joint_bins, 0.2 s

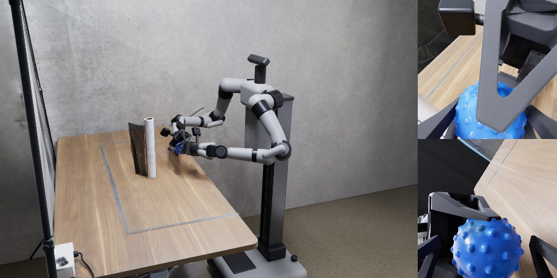R joints -3 32 -10 -118 70 60 -30, 473 2 132, 16 97 -16, 54 -22 -81, 90. L joints 4 50 -23 -131 7 -2 -28, 474 0 133, 45 -88 -18, -84 -35 -40, 54. Torso joints 680. Base. Camera 1031 1794 865, -35 -87 -34, -93 37 0

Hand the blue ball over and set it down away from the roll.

128 132 133 128 130 129 125 255 134 146 143 116 147 136 137 133 128 128 128 128
